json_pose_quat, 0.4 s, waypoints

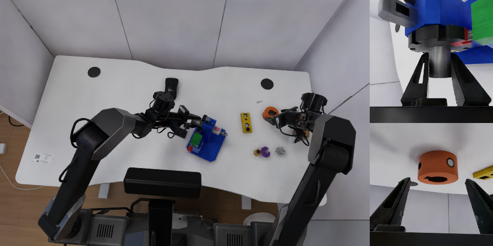R 476 -382 46, 49 30 -82, -52 86 0, 75. L 395 -59 93, 22 -85 -49, -65 24 -72, 26. Camera 40 -35 947, 37 2 -93, 9 -100 1
{"right": {"position": [0.476, -0.382, 0.046], "rotation": [0.288, -0.255, 0.919, 0.082], "gripper": 0.075}, "left": {"position": [0.395, -0.059, 0.093], "rotation": [0.089, 0.359, -0.784, 0.498], "gripper": 0.026}}

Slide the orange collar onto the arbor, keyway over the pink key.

{"right": {"position": [0.493, -0.372, 0.019], "rotation": [0.288, -0.264, 0.917, 0.085], "gripper": 0.076}, "left": {"gripper": 0.014}}
